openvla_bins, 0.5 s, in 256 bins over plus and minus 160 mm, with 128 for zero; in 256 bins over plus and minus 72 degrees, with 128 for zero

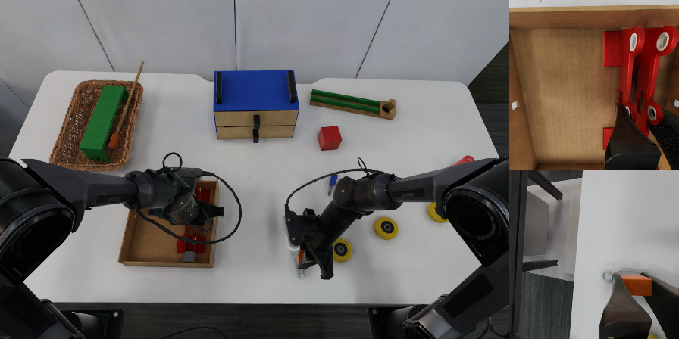R 109 205 689, -34 71 62, -11 -68 72, 27. L -151 119 728, -2 37 93, 100 2 1, 27. Camera 733, 3 -47 -88

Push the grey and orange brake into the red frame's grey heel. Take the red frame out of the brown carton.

128 120 115 129 128 128 0 128 119 113 128 128 127 0
